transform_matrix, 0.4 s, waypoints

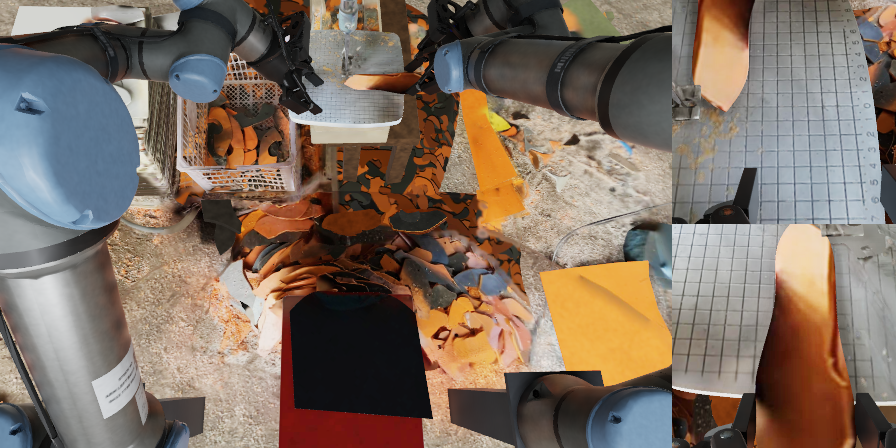R 673 -192 15, 1 56 -83, 100 -3 0, 54. L 622 7 29, -4 -59 -81, -100 5 1, 64. Camera 74 -9 758, 35 -2 -94, -2 -100 1
right matrix: 0.022 1.000 0.013 0.673 0.827 -0.026 0.561 -0.192 0.562 -0.002 -0.827 0.015; gripper: 0.054
left matrix: -0.038 -0.999 -0.036 0.622 -0.809 0.052 -0.586 0.007 0.587 0.007 -0.810 0.029; gripper: 0.064

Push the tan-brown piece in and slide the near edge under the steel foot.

right matrix: 0.020 1.000 0.017 0.630 0.827 -0.026 0.561 -0.133 0.561 0.003 -0.828 0.015; gripper: 0.044
left matrix: -0.038 -0.999 -0.037 0.622 -0.808 0.052 -0.587 0.007 0.588 0.007 -0.809 0.030
